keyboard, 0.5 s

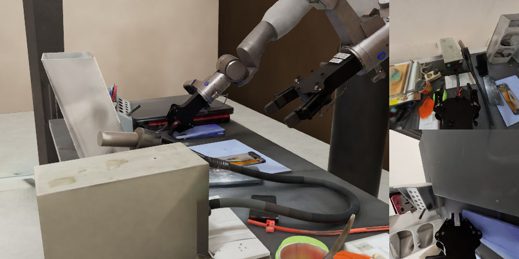R -77 359 1143, -72 67 -19, 64 75 17, 13. L 139 170 627, -80 57 -18, -21 2 98, 70. Camera 384, 0 30 95, 100 0 0

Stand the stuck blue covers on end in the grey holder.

R> d48 w13
